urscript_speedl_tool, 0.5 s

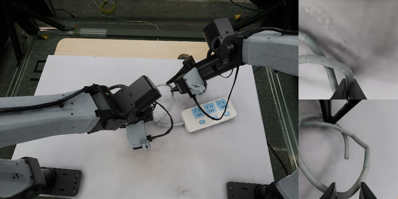R 58 478 241, -78 61 -12, -52 -53 67, 25. L -38 532 167, 23 93 27, -95 28 -16, 6. Camera 558, -3 93 38, 100 3 0

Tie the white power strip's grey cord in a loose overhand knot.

speedl(in_tool([0.001, 0.000, 0.000, 0.00, 0.00, 0.01]), a=5) # right
rq_move(193) # right
speedl(in_tool([0.000, 0.000, 0.000, 0.00, 0.00, 0.00]), a=5) # left
rq_move(255) # left
